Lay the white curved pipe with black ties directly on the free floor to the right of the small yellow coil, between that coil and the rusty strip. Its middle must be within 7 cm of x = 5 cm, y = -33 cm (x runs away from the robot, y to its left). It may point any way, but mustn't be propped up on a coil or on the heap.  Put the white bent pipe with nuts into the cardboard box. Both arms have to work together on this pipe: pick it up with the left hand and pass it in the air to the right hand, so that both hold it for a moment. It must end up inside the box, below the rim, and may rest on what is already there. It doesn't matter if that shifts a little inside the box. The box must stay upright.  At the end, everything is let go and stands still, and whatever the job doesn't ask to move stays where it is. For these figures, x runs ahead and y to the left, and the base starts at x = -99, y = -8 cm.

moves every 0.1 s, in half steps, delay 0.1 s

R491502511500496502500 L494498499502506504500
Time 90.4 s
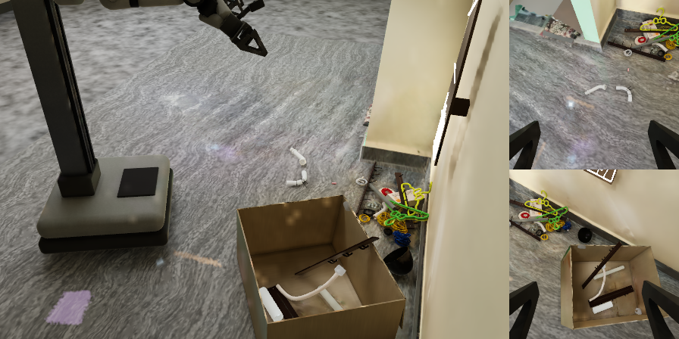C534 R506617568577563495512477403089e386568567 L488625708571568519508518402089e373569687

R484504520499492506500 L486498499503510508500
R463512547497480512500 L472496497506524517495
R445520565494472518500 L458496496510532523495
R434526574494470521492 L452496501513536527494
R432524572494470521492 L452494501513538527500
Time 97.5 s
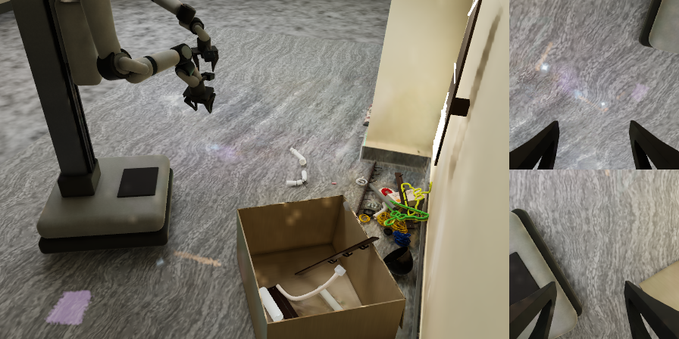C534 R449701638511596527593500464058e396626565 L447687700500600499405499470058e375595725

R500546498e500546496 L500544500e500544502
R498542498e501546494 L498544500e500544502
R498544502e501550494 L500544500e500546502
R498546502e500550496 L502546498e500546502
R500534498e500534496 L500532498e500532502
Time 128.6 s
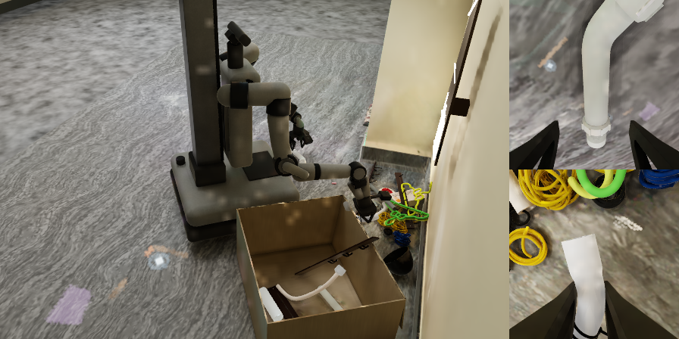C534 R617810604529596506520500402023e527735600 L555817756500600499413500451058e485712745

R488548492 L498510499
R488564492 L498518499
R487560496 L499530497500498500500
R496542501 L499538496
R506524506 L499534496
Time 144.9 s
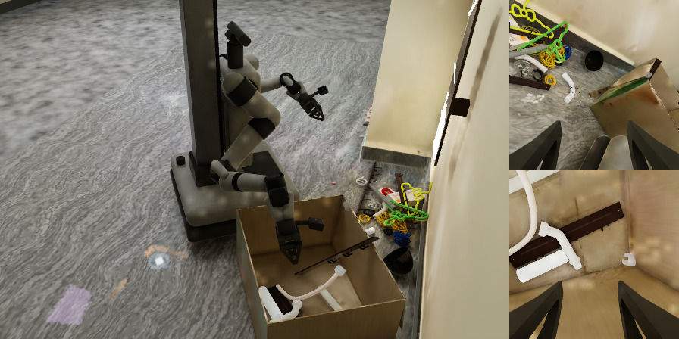C534 R529752492524594476505474404047e471730577 L573737693553531421457429444054e466726738

hold
hold
hold
hold
hold
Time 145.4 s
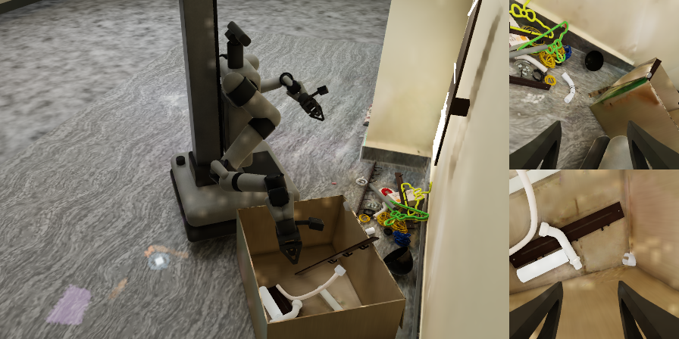C534 R529752492524594476505474404047e471730577 L573737693553531421457429444054e466726738

hold
hold
hold
hold
hold
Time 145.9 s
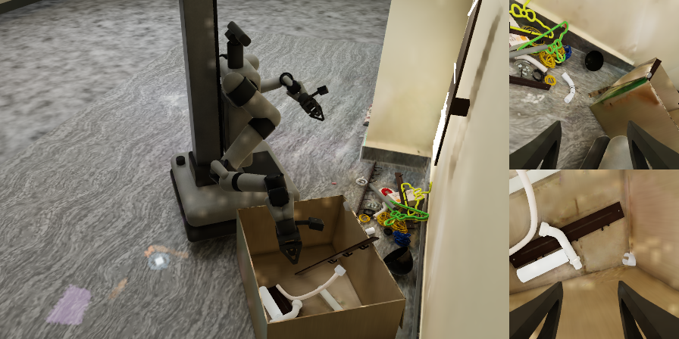C534 R529752492524594476505474404047e471730577 L573737693553531421457429444054e466726738

done
